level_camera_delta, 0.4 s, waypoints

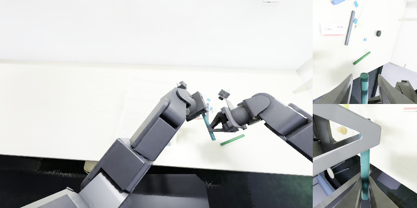R 189 467 178, -61 79 -10, 77 61 15, 11. L 170 471 248, 73 68 12, 66 -74 12, 42. Base. Camera 645, -1 86 52, 100 1 0

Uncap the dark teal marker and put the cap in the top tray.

R500500500499502500489 L499501500500500500458 B500500500
